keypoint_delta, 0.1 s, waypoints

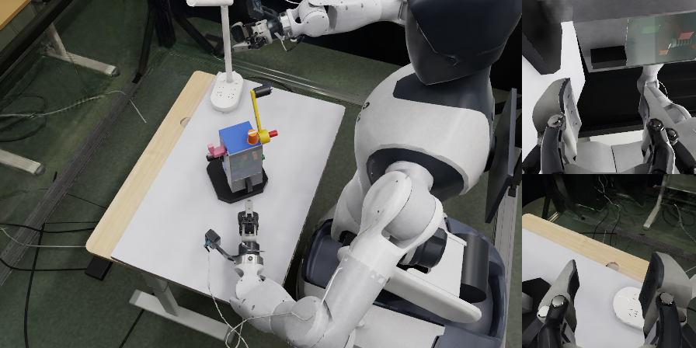R -79 935 1071, -96 25 -15, -14 5 99, 60. L -34 1131 614, -3 -9 100, 6 -99 -9, 59. Camera 1244, 0 84 54, 100 0 0

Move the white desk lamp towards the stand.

R501520528495499516504499508 L500500501500496499499504500
